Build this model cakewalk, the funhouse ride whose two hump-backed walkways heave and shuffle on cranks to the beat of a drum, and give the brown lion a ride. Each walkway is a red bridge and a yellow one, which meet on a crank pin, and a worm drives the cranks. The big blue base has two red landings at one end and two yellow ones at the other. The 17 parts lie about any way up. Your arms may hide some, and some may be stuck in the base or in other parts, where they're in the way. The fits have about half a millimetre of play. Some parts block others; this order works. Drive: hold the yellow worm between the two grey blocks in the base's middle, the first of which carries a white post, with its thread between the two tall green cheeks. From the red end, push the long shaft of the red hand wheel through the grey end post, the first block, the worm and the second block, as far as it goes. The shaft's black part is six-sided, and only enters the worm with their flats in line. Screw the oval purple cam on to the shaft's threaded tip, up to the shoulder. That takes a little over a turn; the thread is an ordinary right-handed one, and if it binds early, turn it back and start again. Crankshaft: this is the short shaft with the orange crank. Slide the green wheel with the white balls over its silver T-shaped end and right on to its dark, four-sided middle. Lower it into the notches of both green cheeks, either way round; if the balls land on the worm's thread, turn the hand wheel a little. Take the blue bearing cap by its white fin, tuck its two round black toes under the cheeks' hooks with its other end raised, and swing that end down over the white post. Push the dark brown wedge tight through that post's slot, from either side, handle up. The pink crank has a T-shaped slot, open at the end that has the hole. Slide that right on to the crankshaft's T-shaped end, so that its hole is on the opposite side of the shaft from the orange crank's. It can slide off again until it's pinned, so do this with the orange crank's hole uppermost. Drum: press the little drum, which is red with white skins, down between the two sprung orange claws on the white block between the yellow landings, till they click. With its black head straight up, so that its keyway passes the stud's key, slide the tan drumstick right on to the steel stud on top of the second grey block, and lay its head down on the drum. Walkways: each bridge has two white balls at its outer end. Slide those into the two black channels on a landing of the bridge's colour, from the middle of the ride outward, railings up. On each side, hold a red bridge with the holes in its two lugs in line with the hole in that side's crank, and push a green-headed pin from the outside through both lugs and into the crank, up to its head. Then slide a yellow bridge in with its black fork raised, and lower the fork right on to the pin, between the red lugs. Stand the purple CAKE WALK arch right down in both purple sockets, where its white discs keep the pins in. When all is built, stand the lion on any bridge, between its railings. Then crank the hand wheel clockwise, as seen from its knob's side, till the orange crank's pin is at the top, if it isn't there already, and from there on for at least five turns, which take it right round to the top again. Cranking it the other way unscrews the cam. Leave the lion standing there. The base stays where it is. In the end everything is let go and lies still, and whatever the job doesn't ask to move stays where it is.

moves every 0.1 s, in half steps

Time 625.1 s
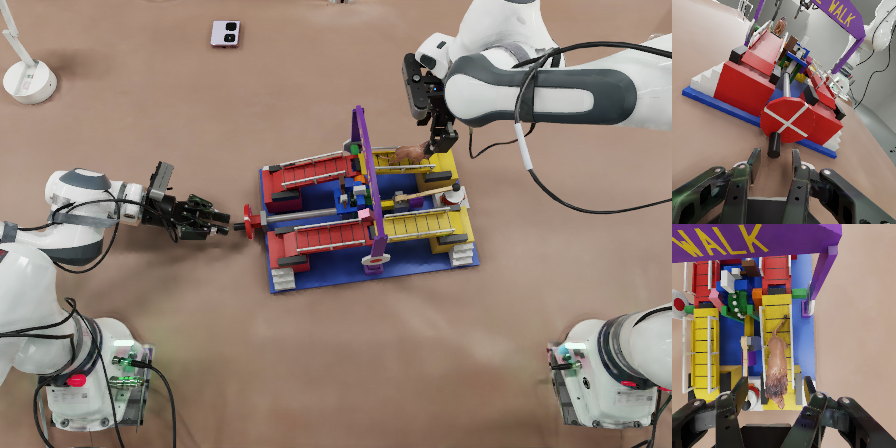C569 R545711378482598492486506599066e622593296 L438750344592537489511449415038e308642315

R530428486 L534514506499494494500
R535436481 L531514504499494496500
R537442481 L529514503
R539448478 L527512503499496496500
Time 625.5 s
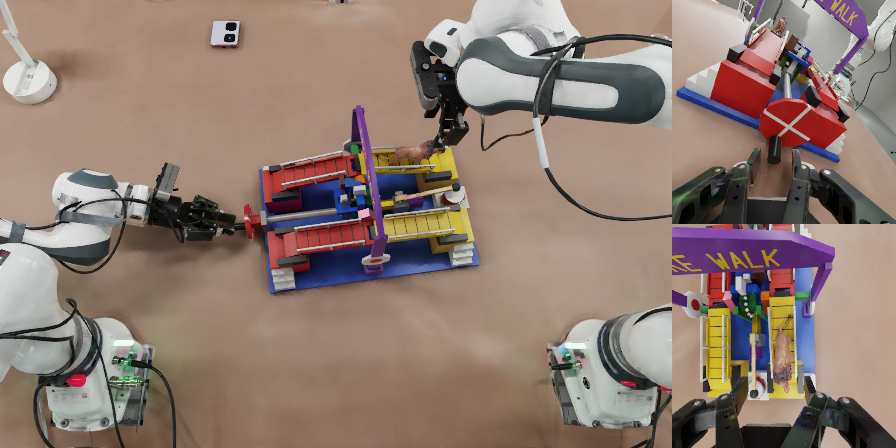C569 R547703376482598492485506599066e624592291 L441751344592537490511449415038e308645318

R539456478 L525510503499496496500
R537464479 L521510504499496496500
R537472479 L519510503497494496500
R535476479 L517510503497494496500
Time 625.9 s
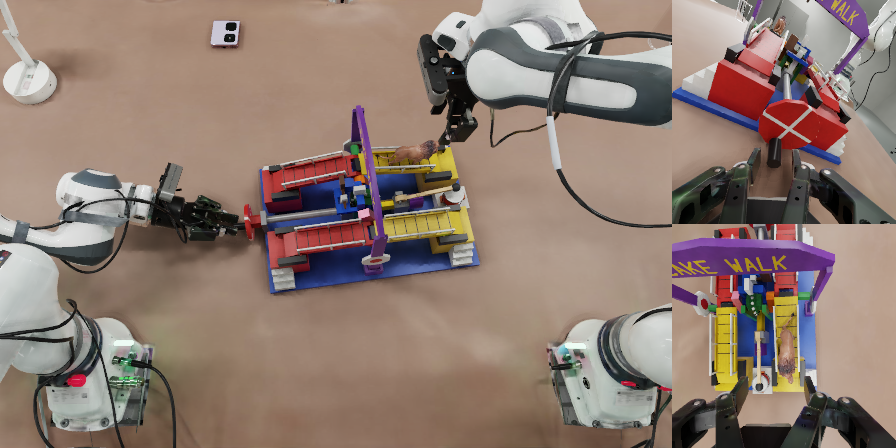C569 R549699375482598492485506599066e626591287 L442751344592537490511449415038e308646319

R535478479 L517508503497494496500
R535478481 L517508503
R532482484 L519510503
R528486485 L521510502
